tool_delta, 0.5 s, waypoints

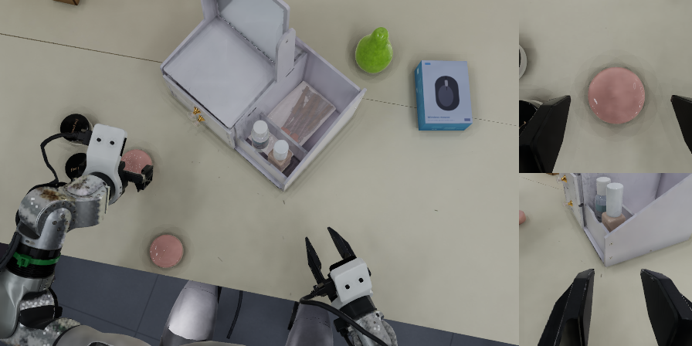R 93 745 67, -39 28 88, 92 1 40, 34. L -222 797 197, 14 82 55, 97 0 -25, 74. Camera 853, 0 98 22, 100 0 0

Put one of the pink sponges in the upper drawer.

R500500500500500500501 L484499540501500501501
